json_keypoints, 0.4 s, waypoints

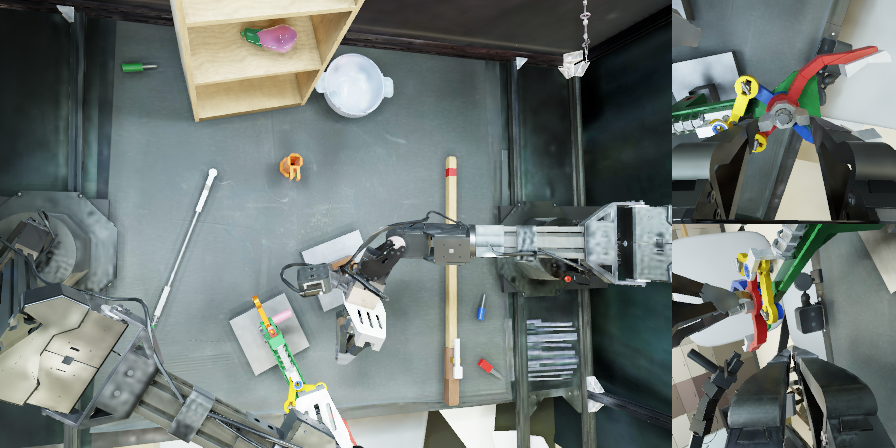R -170 7 152, -83 28 -49, 46 -15 -87, 0. L -257 54 175, -2 -1 -100, -97 -25 2, 42. Camera -4 200 850, 6 -26 -96, -1 -97 26
{"right": {"points": [-70.4, -26.5, 210.1, -174.2, 8.9, 160.5, -165.0, 5.8, 143.0]}, "left": {"points": [-255.0, 55.2, 295.4, -287.1, 46.5, 176.0, -227.3, 62.3, 174.8]}}

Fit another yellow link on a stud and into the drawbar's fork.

{"right": {"points": [-70.6, -25.8, 209.5, -174.5, 9.4, 159.9, -165.2, 6.4, 142.4]}, "left": {"points": [-234.8, 45.7, 284.3, -251.2, 42.1, 164.0, -215.3, 53.0, 164.6]}}
